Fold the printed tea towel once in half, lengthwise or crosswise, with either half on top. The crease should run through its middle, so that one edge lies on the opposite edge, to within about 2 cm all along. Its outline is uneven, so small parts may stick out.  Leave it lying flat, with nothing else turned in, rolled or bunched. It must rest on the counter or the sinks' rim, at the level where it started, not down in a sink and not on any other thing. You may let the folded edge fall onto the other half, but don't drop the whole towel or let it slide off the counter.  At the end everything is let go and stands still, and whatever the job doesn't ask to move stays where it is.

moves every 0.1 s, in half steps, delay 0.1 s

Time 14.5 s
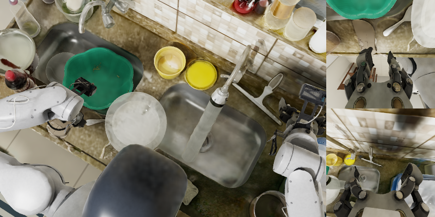C574 R595774327531558575592500462121e589783218 L423835331494600503584507445039e354758301

hold
hold
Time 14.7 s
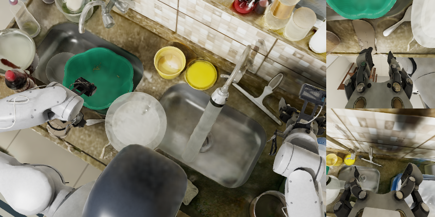C574 R595774327531558575592500462121e589783218 L423835331494600503584507445039e354758301

hold
hold
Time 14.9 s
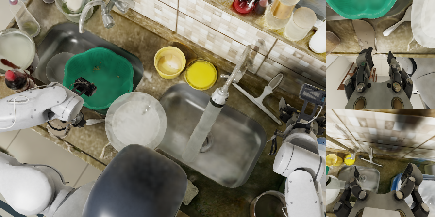C574 R595774327531558575592500462121e589783218 L423835331494600503584507445039e354758301

hold
hold
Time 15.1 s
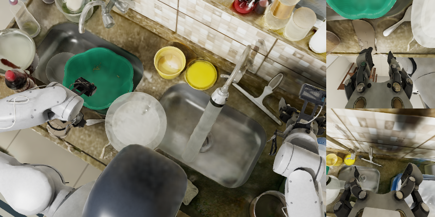C574 R595774327531558575592500462121e589783218 L423835331494600503584507445039e354758301

hold
hold
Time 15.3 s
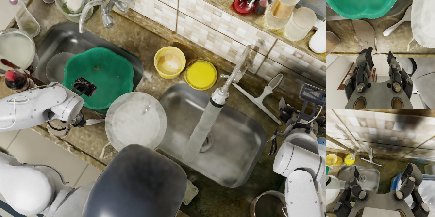C574 R595774327531558575592500462121e589783218 L423835331494600503584507445039e354758301

done
